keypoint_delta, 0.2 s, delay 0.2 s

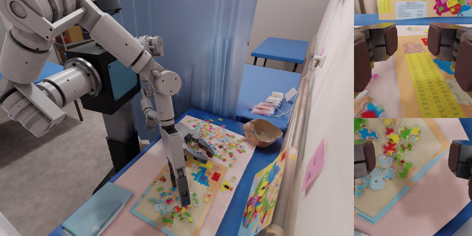R 13 679 468, 16 95 -28, 26 -31 -91, 101. L 171 764 740, 74 19 -65, -66 -1 -75, 50. Camera 812, 0 56 83, 100 0 0

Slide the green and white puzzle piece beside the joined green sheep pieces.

R515543550513500422603438514 L478513471472504484489504479
